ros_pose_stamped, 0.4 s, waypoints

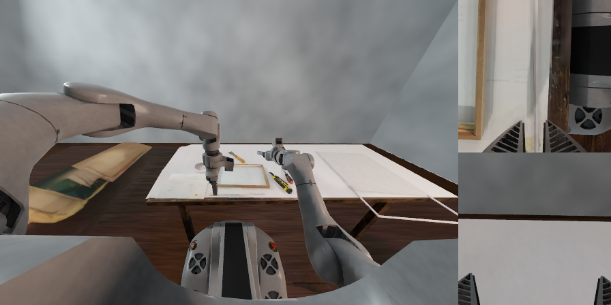R 512 -232 110, 90 0 -43, 0 -100 0, 119. L 241 97 27, 0 0 -100, -100 -5 0, 20. Base. Camera -242 23 547, 86 0 -50, 1 -100 0
right_pose: {position: {x: 0.5124, y: -0.2318, z: 0.1099}, orientation: {x: -0.845, y: 0.000, z: -0.534, w: 0.001}}
right_gripper: {position: 0.1188}
left_pose: {position: {x: 0.2407, y: 0.0970, z: 0.0272}, orientation: {x: -0.725, y: 0.688, z: -0.003, w: 0.001}}
left_gripper: {position: 0.0195}
base: {forward: 0.0000, left: 0.0000, turn_left: 0.000}

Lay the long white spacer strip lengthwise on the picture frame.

right_pose: {position: {x: 0.5123, y: -0.2318, z: 0.1099}, orientation: {x: -0.845, y: 0.000, z: -0.534, w: 0.001}}
left_pose: {position: {x: 0.2363, y: 0.0974, z: 0.0170}, orientation: {x: -0.726, y: 0.687, z: 0.002, w: -0.003}}
left_gripper: {position: 0.0191}
